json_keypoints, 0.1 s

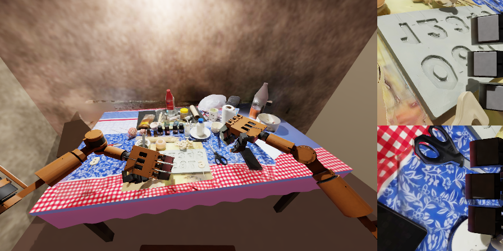R 594 -238 136, -13 -3 -99, -97 20 12, 42, tips -133 -54 130, -144 -102 127, -120 -130 127, -97 -155 115. L 494 167 35, 51 4 -86, 46 -86 23, 47, tips -131 59 130, -150 121 126, -115 139 127, -91 163 116. Base. Camera 82 -1 637, 82 0 -57, 0 -100 1
{"right": {"points": [609.3, -234.4, 255.2, 623.9, -243.9, 132.5, 563.1, -231.2, 140.2], "thumb": [-133.2, -54.1, 130.1], "index": [-143.9, -102.4, 127.0], "middle": [-119.8, -129.6, 126.6], "ring": [-96.7, -154.8, 114.6]}, "left": {"points": [433.6, 163.0, 138.8, 509.7, 138.8, 43.2, 479.0, 196.0, 27.6], "thumb": [-130.8, 58.6, 130.3], "index": [-149.8, 120.8, 125.6], "middle": [-115.4, 138.7, 127.0], "ring": [-90.6, 162.9, 115.8]}, "base": [0.0, 0.0, 0.000]}

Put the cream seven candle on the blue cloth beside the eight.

{"right": {"points": [609.4, -234.5, 255.1, 623.4, -244.0, 132.5, 563.9, -231.5, 140.0], "thumb": [-133.5, -54.4, 129.7], "index": [-144.2, -102.5, 126.6], "middle": [-119.8, -129.7, 126.9], "ring": [-95.9, -154.1, 114.4]}, "left": {"points": [433.9, 162.7, 146.5, 509.8, 138.7, 50.9, 479.7, 194.9, 35.4], "thumb": [-130.7, 58.3, 130.6], "index": [-149.9, 120.9, 125.7], "middle": [-115.7, 139.0, 127.0], "ring": [-90.7, 163.0, 115.8]}, "base": [-0.1, 0.0, 0.000]}
